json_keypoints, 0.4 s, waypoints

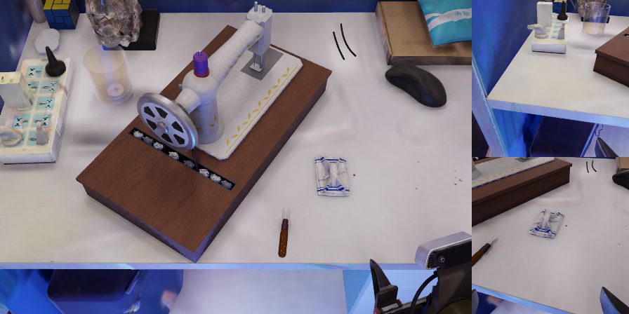R 231 -268 103, 93 14 -34, 13 -99 -6, 88. L 242 295 106, 97 -1 -24, -1 -100 2, 88. Camera 0 0 745, 56 -10 -82, -18 -98 -1
{"right": {"points": [118.9, -285.2, 143.9, 223.7, -214.9, 106.8, 237.4, -321.6, 99.9]}, "left": {"points": [125.4, 296.7, 134.5, 241.6, 241.5, 107.1, 242.3, 349.3, 105.1]}}

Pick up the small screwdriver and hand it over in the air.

{"right": {"points": [134.0, -262.2, 165.6, 237.4, -203.0, 115.6, 243.8, -298.3, 107.8]}, "left": {"points": [136.6, 282.9, 144.6, 250.5, 226.5, 117.3, 255.7, 326.0, 115.6]}}
